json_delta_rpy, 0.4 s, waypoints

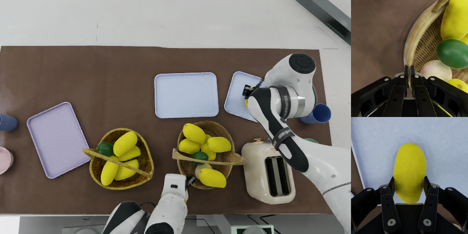R 666 -367 48, -2 -3 -100, -33 -94 4, 54. L 323 -60 75, 22 -24 -95, 64 -70 33, 6. Camera 454 -4 851, 16 -2 -99, 0 -100 2

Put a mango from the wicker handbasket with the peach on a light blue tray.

{"right": {"position": {"x": 14.1, "y": 7.5, "z": -12.8}, "rotation": {"roll": 2.0, "pitch": -0.6, "yaw": 0.5}, "grip": 0.78}, "left": {"position": {"x": -0.1, "y": -0.1, "z": 0.0}, "grip": 0.00}}
